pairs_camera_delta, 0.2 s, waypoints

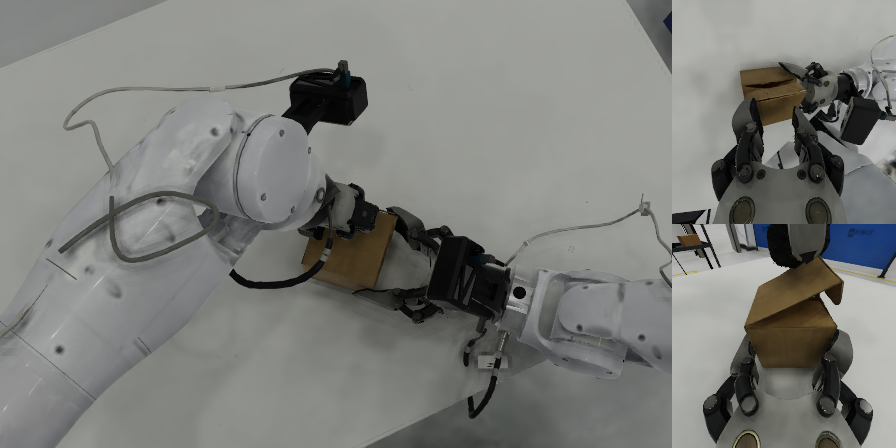R 41 35 883, -94 -29 17, 32 -91 25, 92. L 10 -6 810, 41 16 90, 88 18 -43, 39. Camera 908, 0 -25 -97

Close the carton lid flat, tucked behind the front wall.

R: position x=+0 y=+0 z=+0 rotation rx=+0.0 ry=+0.0 rz=-0.1 grip=-7 | L: position x=+0 y=+0 z=+0 rotation rx=+0.0 ry=+0.1 rz=+0.0 grip=+1
